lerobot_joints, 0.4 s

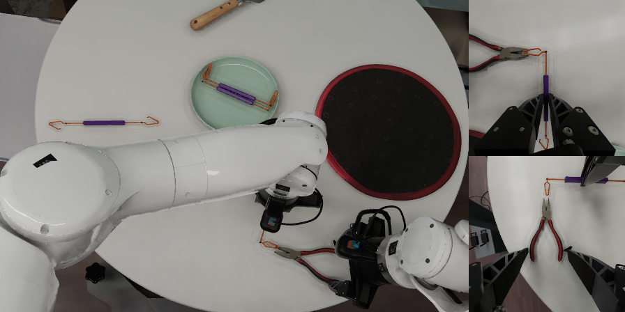R joints -107 -21 76 -120 5 39 50, 268 -222 30, 10 32 -94, 95 -30 0, 72. L joints 14 -95 18 -63 20 -33 -64, 381 -113 30, -1 0 -100, 31 95 0, 7. Camera 148 0 865, 36 -5 -93, -2 -100 5
{"right_j1.pos": -106.8, "right_j2.pos": -21.5, "right_j3.pos": 75.9, "right_j4.pos": -120.2, "right_j5.pos": 5.1, "right_j6.pos": 39.1, "right_j7.pos": 50.4, "right_grip.pos": 66, "left_j1.pos": 13.8, "left_j2.pos": -95.3, "left_j3.pos": 18.4, "left_j4.pos": -63.4, "left_j5.pos": 20.0, "left_j6.pos": -32.8, "left_j7.pos": -63.5, "left_grip.pos": 6}

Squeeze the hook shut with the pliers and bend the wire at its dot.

{"right_j1.pos": -106.9, "right_j2.pos": -21.4, "right_j3.pos": 75.9, "right_j4.pos": -120.4, "right_j5.pos": 5.2, "right_j6.pos": 39.2, "right_j7.pos": 50.5, "right_grip.pos": 29, "left_j1.pos": 13.1, "left_j2.pos": -93.6, "left_j3.pos": 19.0, "left_j4.pos": -66.4, "left_j5.pos": 22.4, "left_j6.pos": -34.5, "left_j7.pos": -62.1, "left_grip.pos": 0}
